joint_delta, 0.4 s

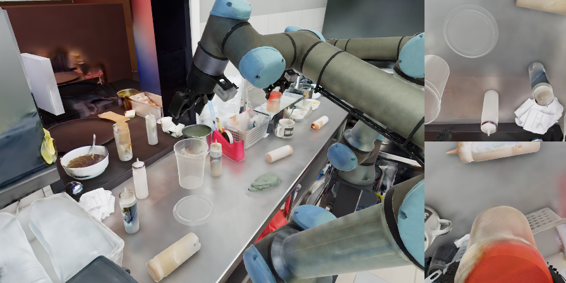R joints 76 -110 118 -115 -94 14, 428 -302 291, 25 -13 -96, 47 88 0, 68. L joints 73 -126 111 -102 -83 -15, 373 370 431, 47 0 -88, -1 100 -1, 87. Camera -100 873 732, 53 -70 -48, -80 -61 0

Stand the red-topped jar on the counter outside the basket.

R372334597571493525460
